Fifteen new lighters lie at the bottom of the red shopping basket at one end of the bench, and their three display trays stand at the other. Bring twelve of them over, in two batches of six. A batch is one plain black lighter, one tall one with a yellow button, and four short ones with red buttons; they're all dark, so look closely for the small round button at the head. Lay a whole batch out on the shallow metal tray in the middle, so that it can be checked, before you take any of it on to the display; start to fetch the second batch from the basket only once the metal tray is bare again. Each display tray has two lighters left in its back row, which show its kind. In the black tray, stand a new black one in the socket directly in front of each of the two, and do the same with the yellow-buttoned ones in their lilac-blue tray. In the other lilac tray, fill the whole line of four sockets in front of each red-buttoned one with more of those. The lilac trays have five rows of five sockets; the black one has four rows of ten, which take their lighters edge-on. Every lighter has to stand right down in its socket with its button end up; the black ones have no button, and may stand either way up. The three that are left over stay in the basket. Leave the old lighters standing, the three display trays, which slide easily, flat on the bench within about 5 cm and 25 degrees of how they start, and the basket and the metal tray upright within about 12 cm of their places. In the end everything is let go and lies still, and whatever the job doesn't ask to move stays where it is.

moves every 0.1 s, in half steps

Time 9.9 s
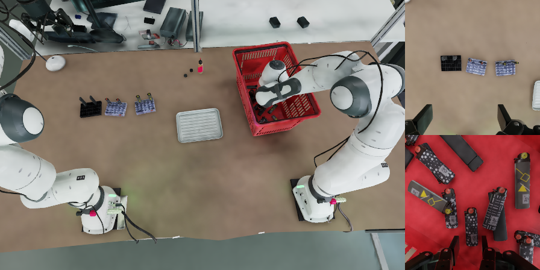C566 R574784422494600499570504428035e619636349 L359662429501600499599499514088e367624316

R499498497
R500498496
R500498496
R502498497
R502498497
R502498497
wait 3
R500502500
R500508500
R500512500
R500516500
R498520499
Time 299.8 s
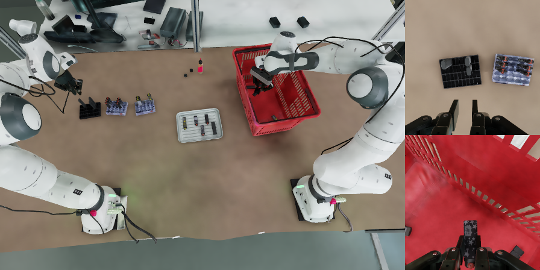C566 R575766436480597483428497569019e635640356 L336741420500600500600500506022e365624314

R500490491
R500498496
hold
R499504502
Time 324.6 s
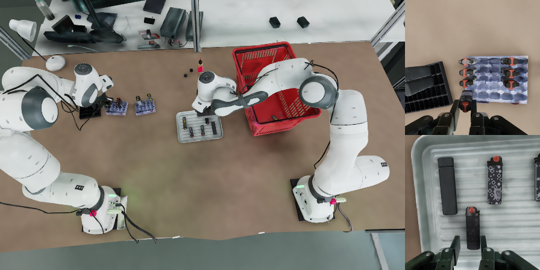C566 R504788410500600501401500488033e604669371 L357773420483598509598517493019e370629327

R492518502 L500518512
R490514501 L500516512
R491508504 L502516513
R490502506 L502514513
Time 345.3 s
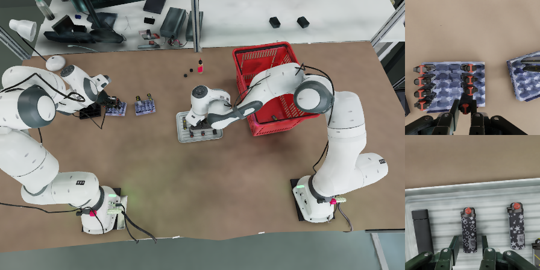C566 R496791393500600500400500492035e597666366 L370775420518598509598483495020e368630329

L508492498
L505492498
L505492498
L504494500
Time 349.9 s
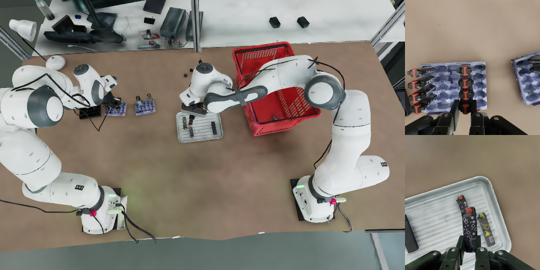C566 R481764397476596488405479522019e603663367 L372777420504600507600496493020e372631331

R401384518457564540490 L498512492498498508490
R403396515451562539490 L498512492498498508514
R404404513446560539490 L495510493499500506512
R411420512440558538490 L495510493499500506512
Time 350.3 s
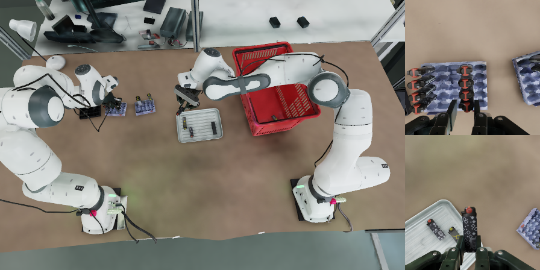C566 R469748399455586478421472554019e606664369 L372778420502600506600498493029e373631331

R417430514436556538490 L497508494500500504505
R427442512432554536490 L498490495
R434448512428552535490 L499472497
R443458507424548534490 L499436497
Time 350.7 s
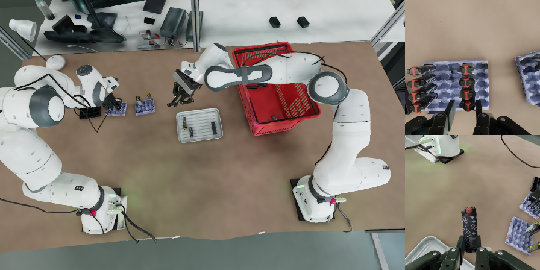C566 R461738401435569468441482579019e610670373 L371778419500600506600500493032e373631331

R451464505423544533490 L501402498
R464478503444532524490 L536370484504510497515
R472488501464520516490 L570350468507520492515
R477494496479512509490 L609352448513534489514
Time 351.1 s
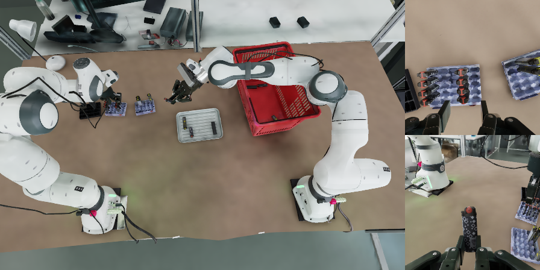C566 R458736402424553462453497588019e613678377 L376765421501600510599500489046e372627322

R478494495486508504490 L632364431518548485500
R480494496490508501490 L640380420520556481500
R481496497492508502490 L644388417521560479500
R483500497495506502490 L641390423523560479500
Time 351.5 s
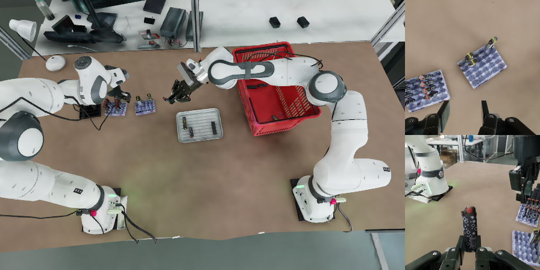C566 R456734402423550462455500589019e613679378 L398749414512598517593496462047e372621305

R488504498 L641390427525560480500
R494508499 L641390432526560478500
R499508502 L641390432526560478500
R502508505 L639392435526560478500
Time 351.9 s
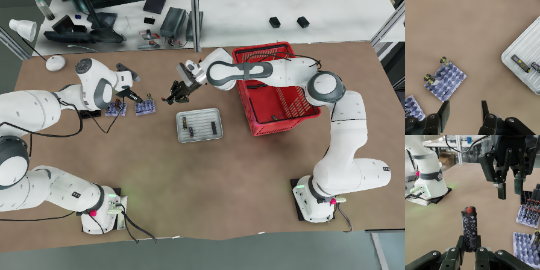C566 R455735401422550462456501590019e612679378 L419735406526594523577494436047e369620292

R503504504 L636392436526560478500
L627400440526560478500
L621408443527560476500
L603446459522548480500
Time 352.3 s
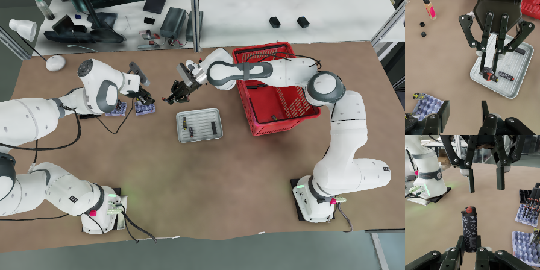C566 R455735402422550462457501590019e612679378 L439723399541588524554497416047e365620286

L591478475516536484500
L568510492510520490500
L554532505507512492500
L538538514503506495500
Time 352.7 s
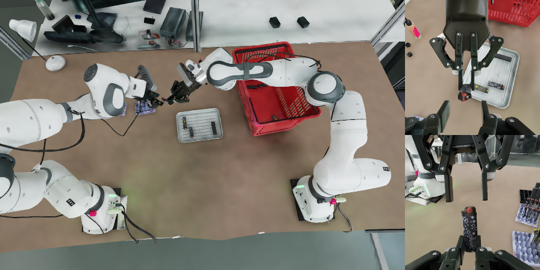C566 R455735401422550462457501590019e612679378 L449724396547585524545500411047e365620288

L530536516502504497500
L521520516
L519502515503504495500
L517490511501504494500
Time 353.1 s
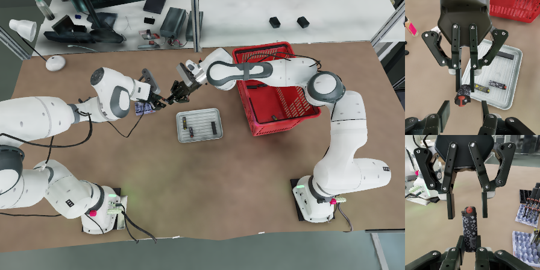C566 R455735401422550462457501590019e612679378 L450729397546586524545500411047e368620292

L515486510501504494500
L514486508501504494500
L515488506501504494500
L513490505500504496500
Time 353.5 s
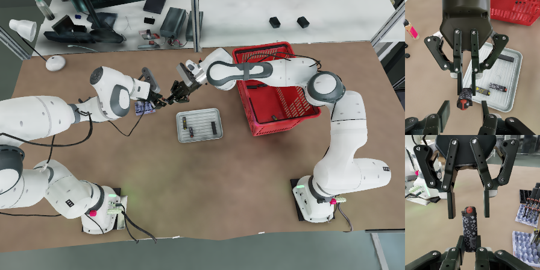C566 R455735401422550462457501590019e612679378 L451728398548584524545500411047e369620292

L510496503
L507500499
L504502497
hold
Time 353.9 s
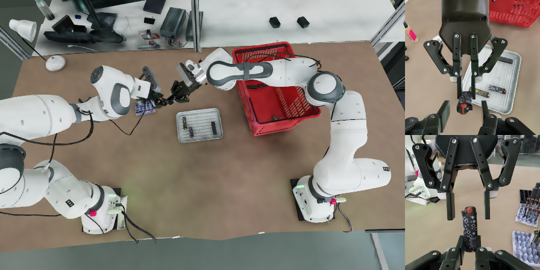C566 R455735401422550462457501590019e612679378 L452727399549584523544500410047e369620293

hold
hold
hold
L499498497500500500460
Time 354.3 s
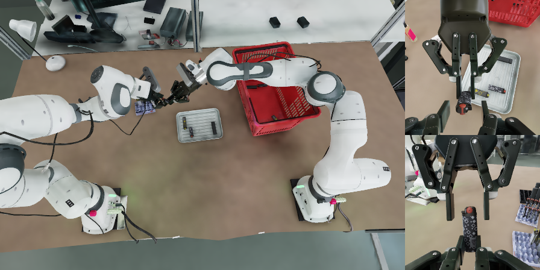C566 R455735401422550462457501590019e612679378 L452728398549584523543499410046e369620293

L499498497500500500460
L499498497500500500460
L498498499500500500471
L501498498500500500481
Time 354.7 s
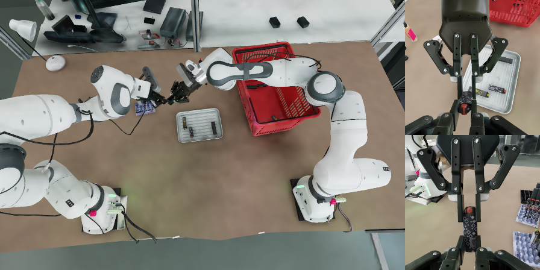C566 R455735401422550462456500590019e612679378 L452728399549584523544499410020e369620293

L502498497500500500481
R501500503500502500516 L501498498500500500481
R501500503500502500516
R516490509500502500516 L451512502493486501490
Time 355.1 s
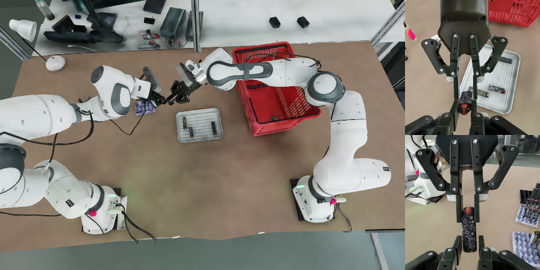C566 R455735402422550462457500590031e612679378 L452728398549584523543499410020e369620293

R532480516500500500507 L397526509486470504490
R538516514521490491494 L348538514479458504490
R541554509542478482494 L320542512476452507490
R540594497560464474495 L313538504475452509490
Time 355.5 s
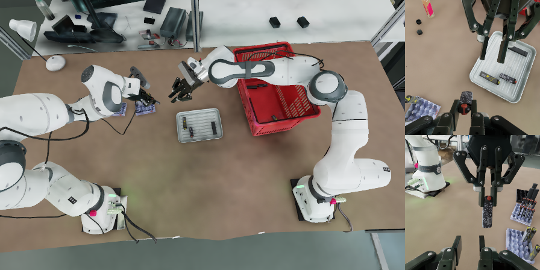C566 R459736405424554464453491588028e613678377 L434734403543587523560491420020e368620293

R538616494569458467500 L313534499476450510490
R534620496570454464500 L318532495476450510490
R533618502570452461500 L320532494476452510490
R532612509568448460500 L322534495475452509490
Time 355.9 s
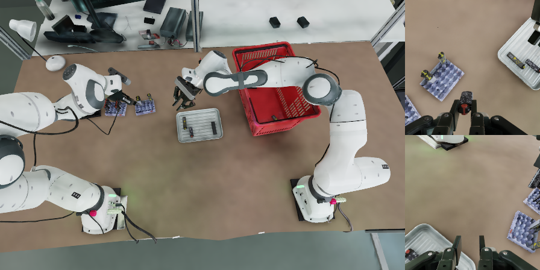C566 R462754403441575471433473569028e606675374 L408740405534592521578485439020e367620291

R532606513563446460500 L321536497475452509490
R531598517560442458500 L322538500475450509490
R532594520556440456500 L323544502474450511490
R531588522553438454500 L324550508473450512490
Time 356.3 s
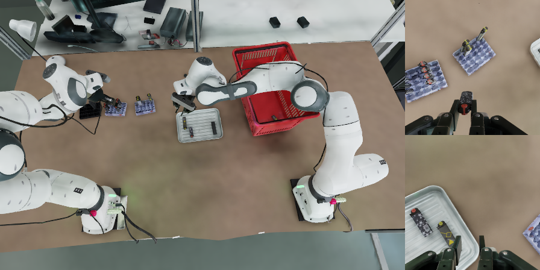C566 R465766403460589480414470542028e596675370 L386744405529594518589480459020e366620292

R530582521549436452500 L328554514472450514490
R525574521543436451500 L345564524470452513490
R522572522539436451500 L360572530470454513490
R515574522529448459500 L395584538477468512490
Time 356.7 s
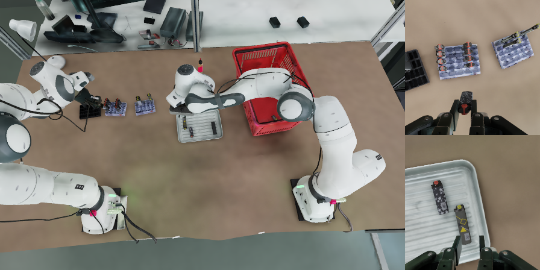C566 R468776403488599493401488501028e583678362 L362752407522597512597479487020e365621302

R511580525522462469500 L421594543483482511490
R511580526513478480500 L449590543489490508490
R516574529508490486500 L467584543494494506490
R517554528506496490500 L477566538499496506490
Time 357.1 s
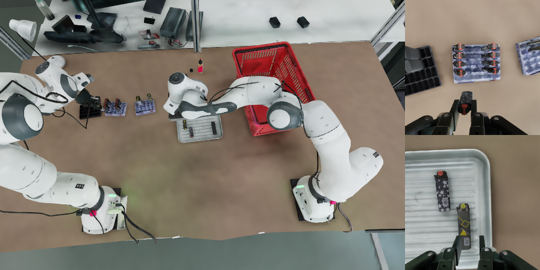C566 R468784403496600498401496489028e577685358 L355763411520598506598481493020e366624317

R519536524505498491500 L483552531
R516524520505498491500 L486530522
R516520516505498491500 L487516516
R516520513505498491500 L487508511
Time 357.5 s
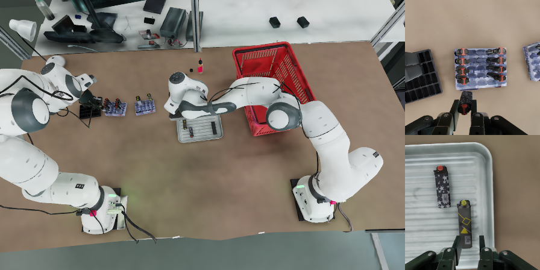C566 R468785405497600498401497489028e576687359 L355768414519598506598482494020e367627322

R515522510505498491500 L486504508
R511520509504498493500 L487506507
R506516506 L488506505
R502510505 L490506501
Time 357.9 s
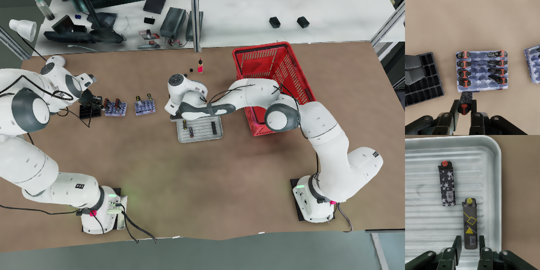C566 R470788406500600499401500488028e576688358 L354768415518598507598483493020e367627323

R499502502 L492506498
L494504499
R500494500 L497502498
R501496498
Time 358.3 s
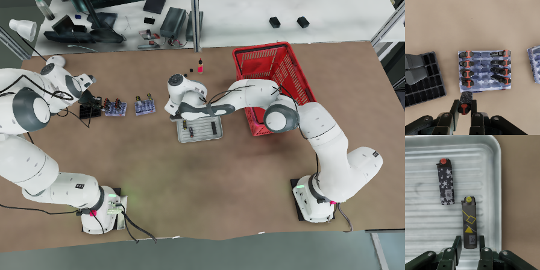C566 R470788406500600500401500488028e575689358 L353769415517598507598483494020e367627323

R501496498
R501498498
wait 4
R502502501 L506498497501496498490
R501508503 L512498495501494498490
R501512503 L513504498501494498490
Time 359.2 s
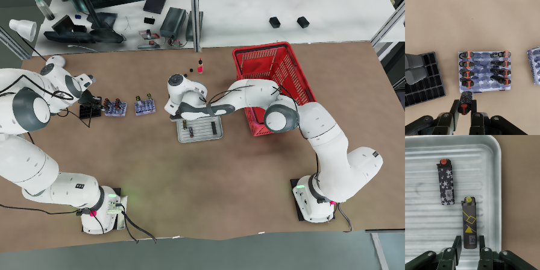C566 R470788406500600500401500488028e575689358 L354769415518598508598482495020e367627323

R501516503 L512512500
R501518503 L511518501
R501520503 L510524503
R500520504 L510526503
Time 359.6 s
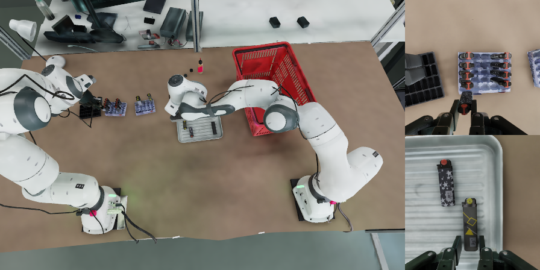C566 R470789406501600499401501488028e575690358 L354770415518598508598482497020e367627324

R499518506 L507526504
R498516508 L507522504
R496512507 L507518504
R495510509 L506514506
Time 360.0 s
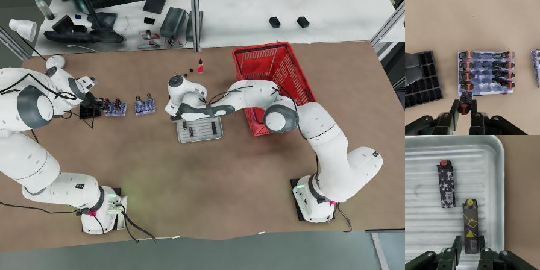C566 R471790405501600499401501488028e575690358 L354773415518598508598482497020e367628327

R495510509 L506512506
R495510509 L504512505
R496510507 L504512505
R495508504 L504510505
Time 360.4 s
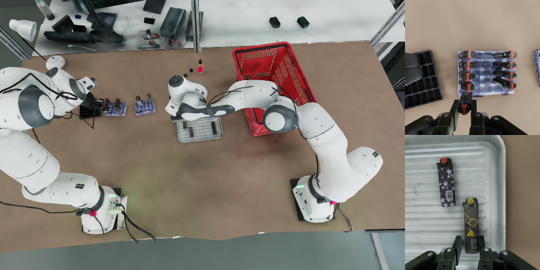C566 R471791406501600499401501488028e575691358 L354774415518598508598482497020e367629327

R494504503 L504510505
R495500502 L504508505
R495500502 L502506505
L502506505
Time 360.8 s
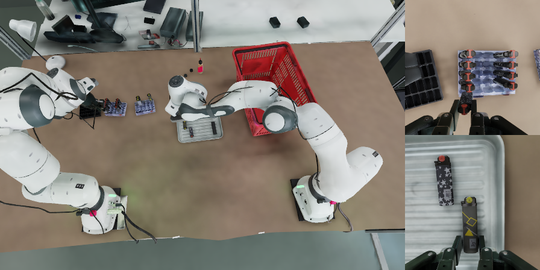C566 R470791406501600499401501488028e575691358 L354775415518598508598482497020e367629328

L499504506
L497504505
L494504506
L494504506
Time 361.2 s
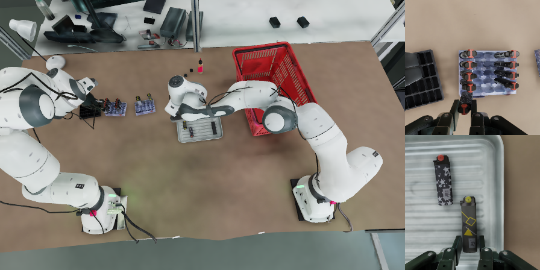C566 R470791406500600500401500488028e575691358 L354775415518598508598482497020e367629328

L494506506
L496506507
L496506507
L499508506
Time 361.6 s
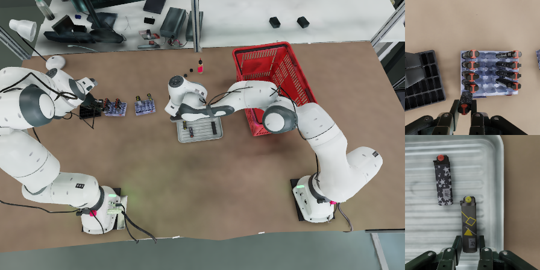C566 R470791406500600500401500488028e575691358 L353775415518598508598482497020e367629328

L499510506
L502512505
L502514505
L502514505
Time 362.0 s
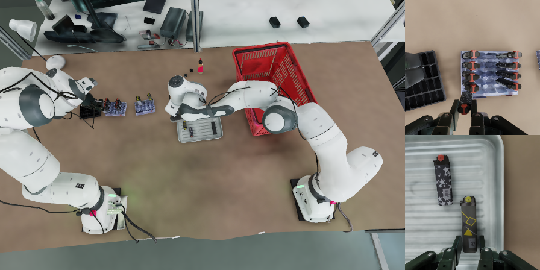C566 R470791406500600500401500488028e575691358 L353775415518598509598482497020e367629328

L503514504
L503514504
L503514504
L503514504
L503514504
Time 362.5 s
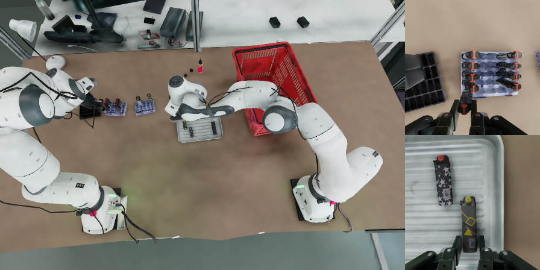C566 R470791406500600500401500488028e575691358 L353775416518598509598482497020e367630329

L502514501
L502514501
L501514498
L501514498
L501514498
L501512498
L501512498
L501502498
L503492499
L503490499
L502488497
L504488497
L504488497
L507488499
L509488500
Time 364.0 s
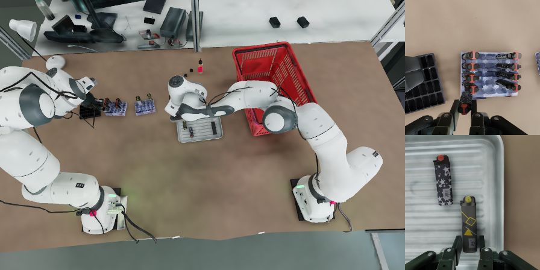C566 R470791406500600500401500488028e575691358 L353775416518598509598482496020e367630329

L512488500
L511488501
L509488500
L509490500
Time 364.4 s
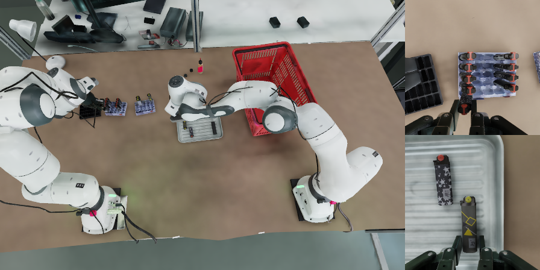C566 R470791406500600500401500488028e575691358 L354776416519598509598482496020e367630329

L507490499
L504492500
L504492500
L503494499
L503494499
L503496499
L503496499
L501498498
L500498500
L498498499
L496498500
L494498499
L491498500
L491498500
L489500499
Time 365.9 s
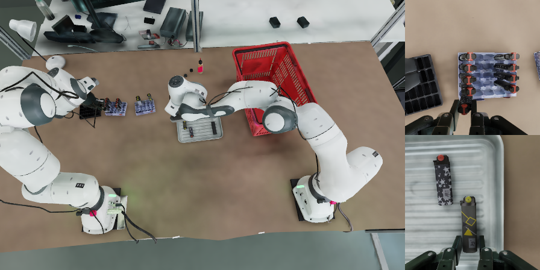C566 R470791406500600500401500488028e575691358 L354776417519598509598482496020e367630330

L491500500
L492502498
L494504499
L496502500
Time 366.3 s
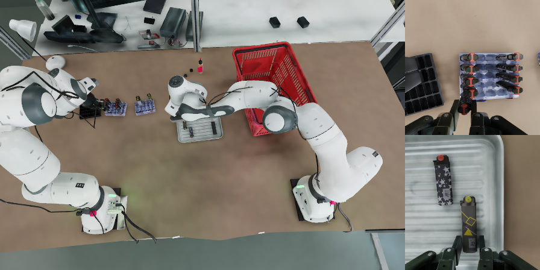C566 R470791406500600500401500488028e575691358 L354777416518598508598482496020e367631331

L499498502
L499494502
L499494502
L499494502
L499494502
L499494502
L499494502
L499494502
L499494502
L500494500
L500496500
L500496500
L501496498
L501496498
R500500500500502500471 L499498497500502504490
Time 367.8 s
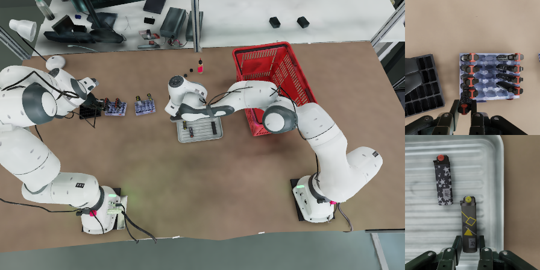C566 R470791406500600500401500488028e575691358 L353778417518598508598482496020e367631331

R501500498500502500471 L499500497498502508490
R501500498500502500472 L502502497498502512490
R501502498500502500480 L506504494497502517490
R496454495497508505480 L507506492496504520490
